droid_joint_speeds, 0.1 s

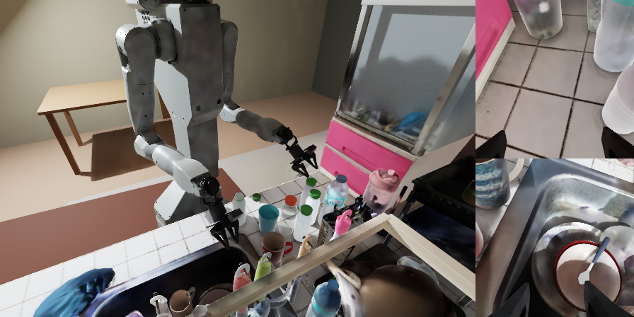R joints 4 -7 1 95 1 -43 -3, 597 -277 129, 74 -11 -66, 0 -99 16, 42. L joints -9 7 -2 -101 -1 40 -2, 572 257 149, 79 8 -61, -1 -99 -14, 74. Torso joints -170. Base. Camera 970 -601 822, -60 57 -56, 68 73 0

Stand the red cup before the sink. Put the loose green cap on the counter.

[-0.29, 0.47, -0.18, -0.13, -0.14, -0.49, -0.26, 0.53, -0.39, 0.13, -0.31, -0.25, 0.00, -0.09, 0.35, 0.17, 0.000, 0.000, 0.000, 0.00]
